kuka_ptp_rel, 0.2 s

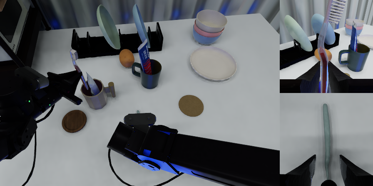R joints 59 106 74 -43 25 59, 262 -19 58, 50 -2 -86, -5 -100 -1, 36. L joints -7 90 46 34 31 5, 438 159 188, 76 -63 -18, -64 -77 2, 12. Camera 82 15 598, 54 -7 -84, -14 -99 0

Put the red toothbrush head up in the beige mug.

R: PTP_REL {A1 -0.70, A2 1.86, A3 -2.75, A4 4.94, A5 -0.20, A6 -0.73}
R: GRIP(34.9)
L: PTP_REL {A1 -0.21, A2 3.53, A3 -2.16, A4 4.57, A5 -0.62, A6 0.20}
L: GRIP(0.0)
